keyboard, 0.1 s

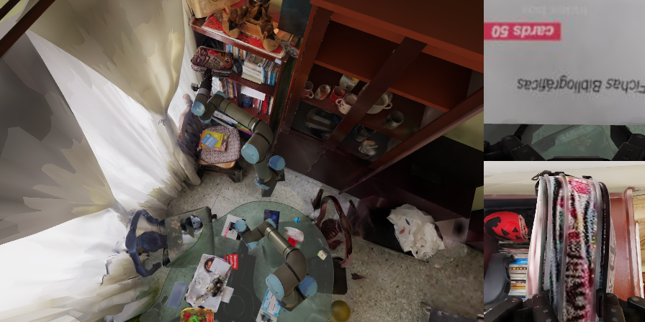R -192 1417 1095, 21 6 98, 3 -100 6, 46. L -5 2046 170, 0 100 0, 28 0 96, 88. Camera 2058, 0 94 33, 100 0 0

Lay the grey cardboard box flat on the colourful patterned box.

R> d3 f2 w6 x39 L> a6 w1
